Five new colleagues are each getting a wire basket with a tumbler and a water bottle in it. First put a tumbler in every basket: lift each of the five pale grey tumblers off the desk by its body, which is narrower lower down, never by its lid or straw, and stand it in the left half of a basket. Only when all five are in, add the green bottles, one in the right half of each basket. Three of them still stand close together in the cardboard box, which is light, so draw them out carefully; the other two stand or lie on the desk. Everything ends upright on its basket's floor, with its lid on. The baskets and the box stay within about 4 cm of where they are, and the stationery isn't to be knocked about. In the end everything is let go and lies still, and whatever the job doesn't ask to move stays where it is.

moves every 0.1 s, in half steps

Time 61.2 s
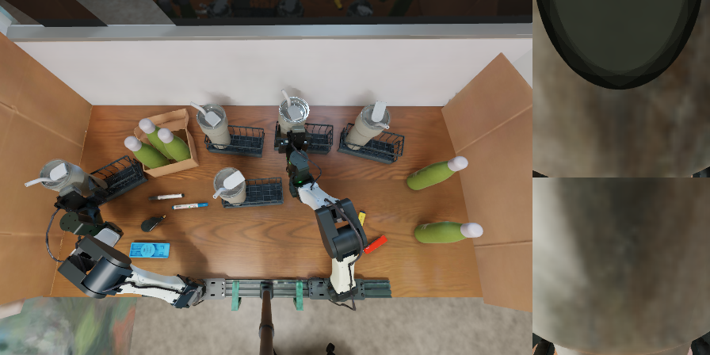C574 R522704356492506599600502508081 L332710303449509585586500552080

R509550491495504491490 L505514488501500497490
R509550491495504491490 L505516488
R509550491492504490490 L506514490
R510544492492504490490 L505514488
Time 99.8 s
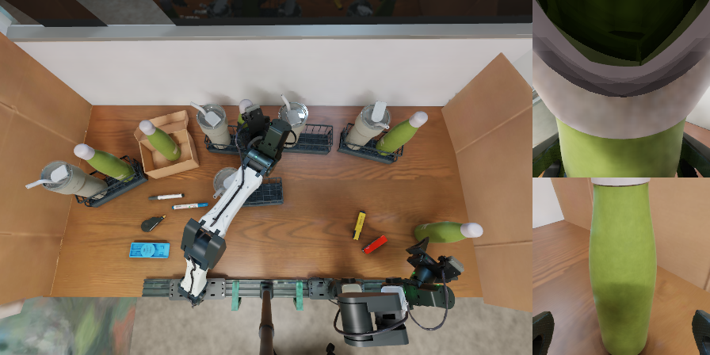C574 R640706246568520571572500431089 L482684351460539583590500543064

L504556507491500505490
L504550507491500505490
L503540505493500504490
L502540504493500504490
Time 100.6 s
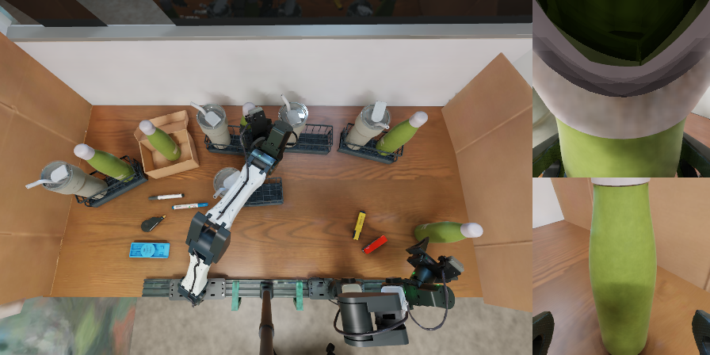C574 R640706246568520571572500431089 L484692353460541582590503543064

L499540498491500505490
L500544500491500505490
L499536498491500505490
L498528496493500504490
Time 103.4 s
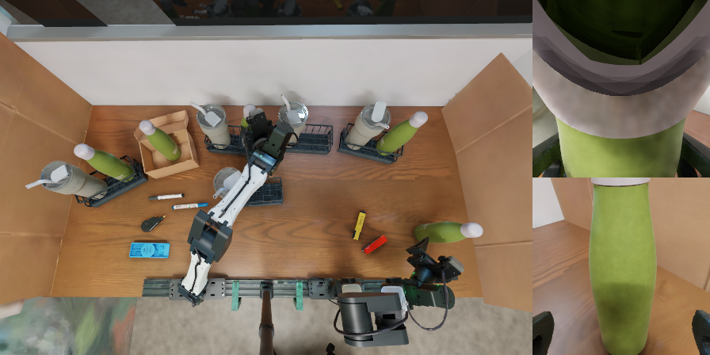C574 R640706246568520571572500431089 L484694353458541581590504544064

L502518499494502501490
L502520499494502501517
L502520499494502501517
L502520499492502502514
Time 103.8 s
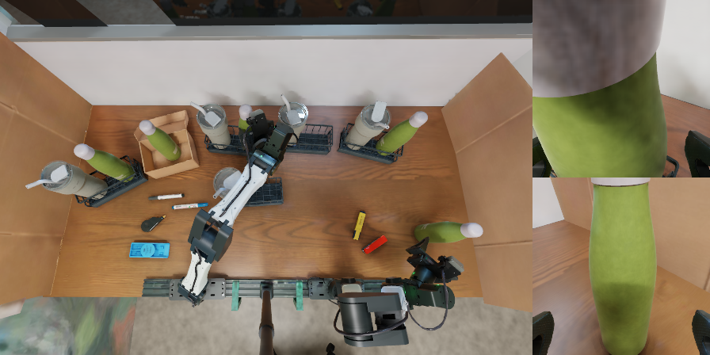C574 R640706246568520571572500431089 L483697353457542580589506544079

L503506501
hold
L505496504
L517448489510504490500
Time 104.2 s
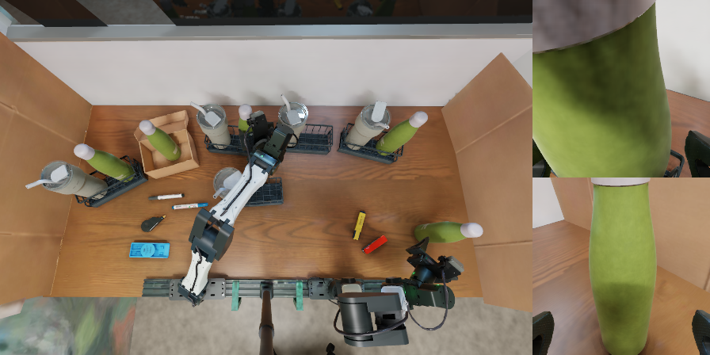C574 R640706246568520571572500431089 L483699352457543579589508544079

L527404474521502484500
L531396453521502484500
L536386437519502485500
L523384437516504487511
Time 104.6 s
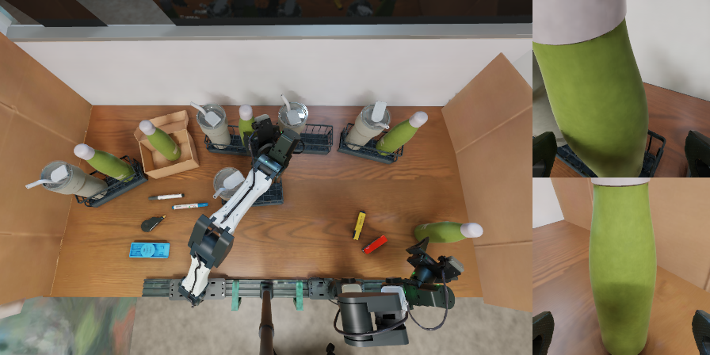C574 R640706246568520571572500431089 L489693346461543581591505541082

L511390449514506488511
L483386464509512491505
L467378473505518493500
L446370477504526495500
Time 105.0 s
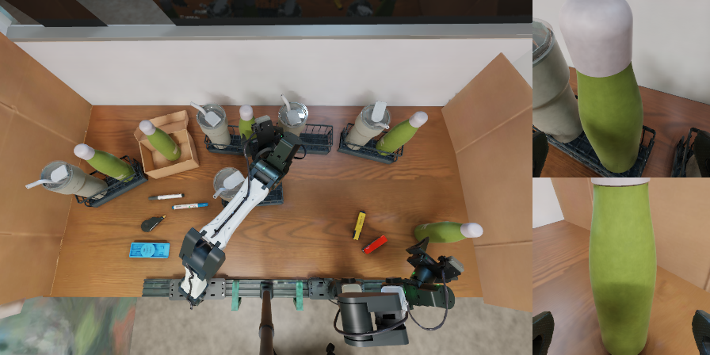C574 R640706246568520571572500431089 L489682341467543584594503535090

L425368479504528495500
L409386475505528497500
L404404470507528496500
L399428469508526498500
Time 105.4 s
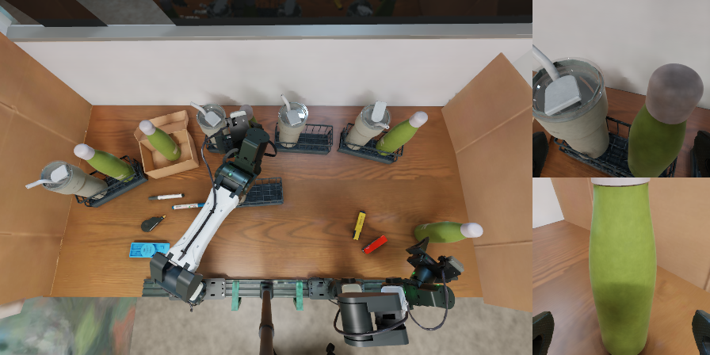C574 R640706246568520571572500431089 L473670338476543587596501527090

L395444471508524498500
L394460476509522500500
L395468480509520500500
L398482480510520501500
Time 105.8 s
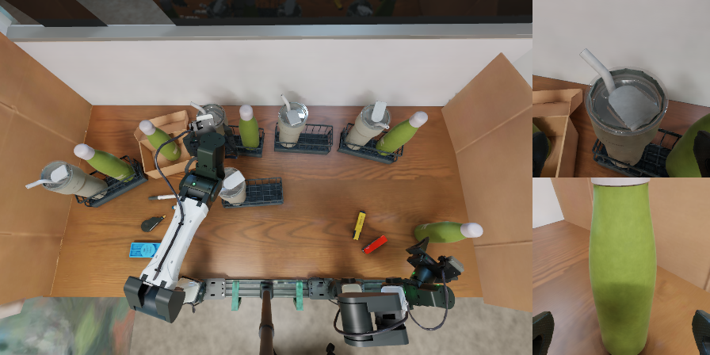C574 R640706246568520571572500431089 L452670335480542588597500522090

L404492479510520501500
L407506476511520503500
L413514474513520502500
L411526471514520504500
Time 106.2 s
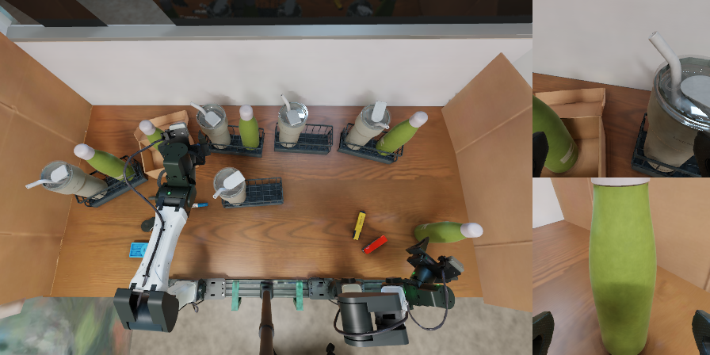C574 R640706246568520571572500431089 L432678333482540590598500520090

L409532467514520504500
L408538466515520506500
L409538467516522505500
L421536472516522505500
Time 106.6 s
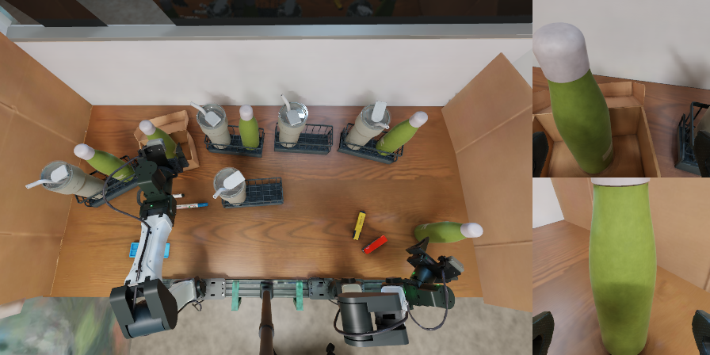C574 R640706246568520571572500431089 L412690328483534592598499518090

L431542478514522504500
L453552489508522502500
L463554495505520502500
L480536504507518501500
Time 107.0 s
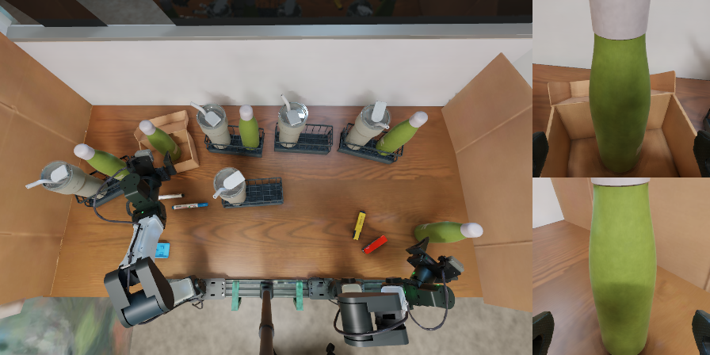C574 R640706246568520571572500431089 L401701326488531594599498514090

L489524508508516502500
L498506505506514503500
L504494503504510503500
L504480500506508503500
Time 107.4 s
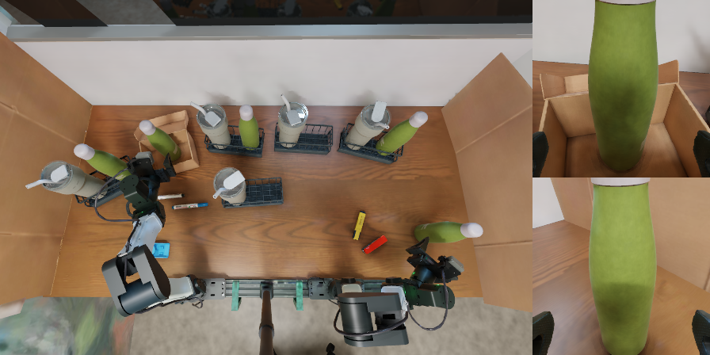C574 R640706246568520571572500431089 L400705327492531595600498510090

L503478501506506503500
L500478500506506503500
L500478500506504503500
L500478500506504503500
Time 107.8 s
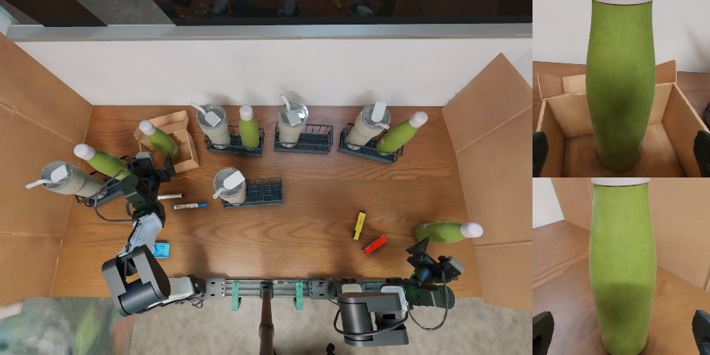C574 R640706246568520571572500431089 L400705327493531595600497509090

L498478501506504503500
L498478501506504503500
L500478500506504503500
L498478501506504503500
L498478501506504503500
L498478501506504503500
L498478501506504503500
L498478501506504503500
L498478501505502504500
L500482500505502504500
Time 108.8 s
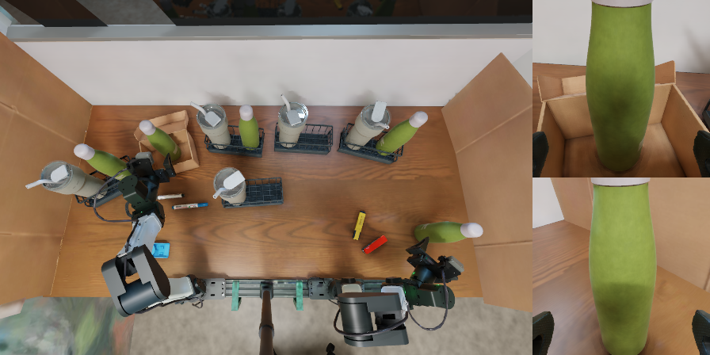C574 R640706246568520571572500431089 L400705327493530595600498508090

L501482502505502504500
L500482500
L498482501
L498482501
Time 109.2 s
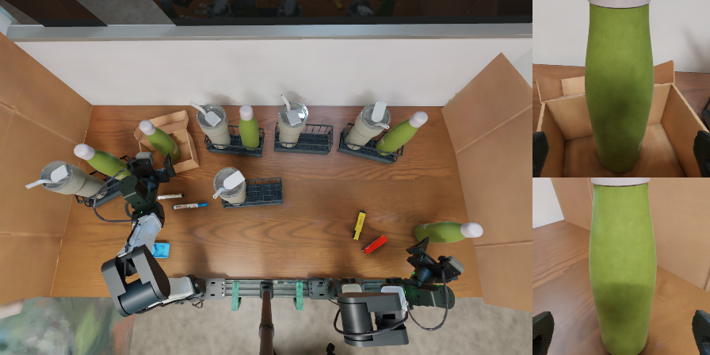C574 R640706246568520571572500431089 L400705327494530595600498507090

L498482501
L498482501
L498482501
L498482501
R510510510 L497492515505500502500
R521518523502500499500 L496502530508500502500
R534528534504500498500 L495516549507500501500
R539532542 L496524559504498500500
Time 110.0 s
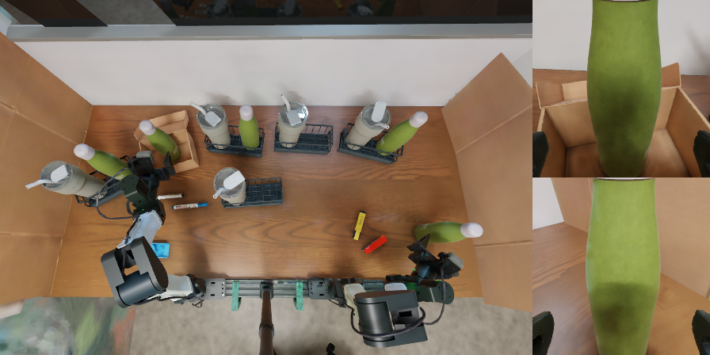C574 R643708249567517572573498432089 L399707330494527596600499507090

R545530544504502503500 L496514568506498499500
R546526543504504503500 L498506572507498501500
R544520540504504500500 L496502568509498500500
R541518537505504502500 L496500564506496499500
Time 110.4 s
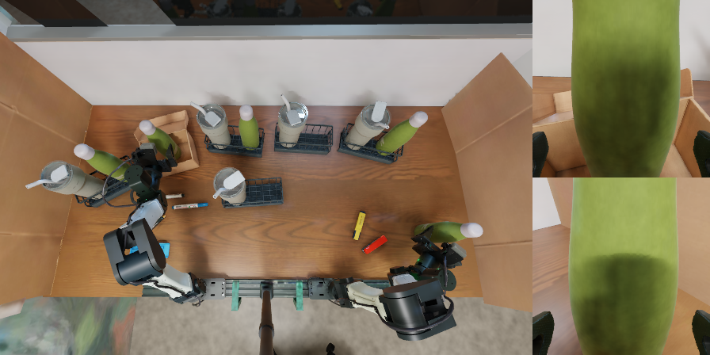C574 R650712256567515572573497432089 L398711340494525597600501506090

R532514530504504503500 L497496554505496497500
R525510525 L500492546505496497500
R516504516 L501492531504496498500
R508504511 L503492521
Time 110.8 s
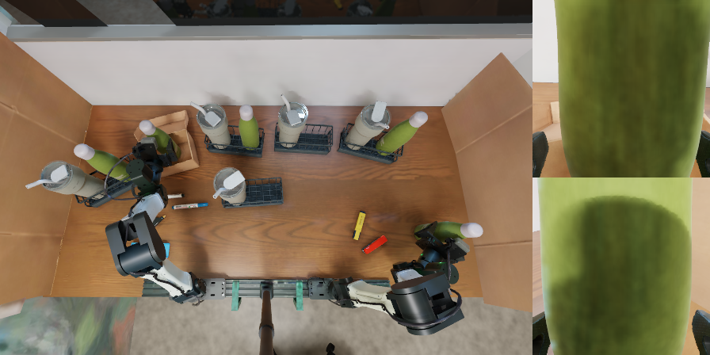C574 R654712259568515571572498431089 L397711345494524597600501506090

R504506507502500504460 L504492516503498496460
R502508508502500504460 L504492516503498496460
R502508508501500502460 L501494515503498496460
R501508506502500504460 L500494513503496496460
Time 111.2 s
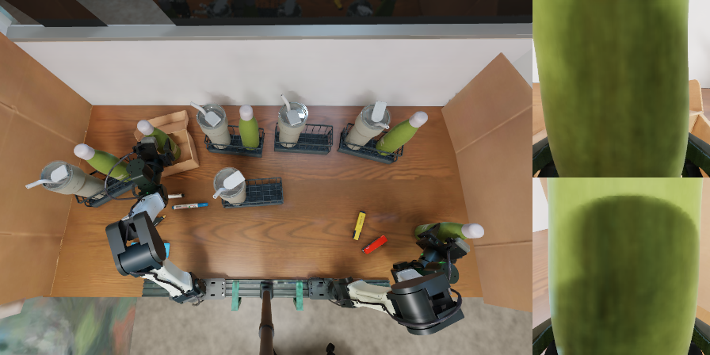C574 R654712259569515571572498431069 L398711345494523597600501506069

R501508506502500504460 L500494513503498496460
R501508506 L500494513
R505482509504500498490 L501466515506498499490
R508454510503500494490 L500438516510498501490
R508428510504500491490 L500412516513498502490
R506402511506500485490 L501386515517498502490
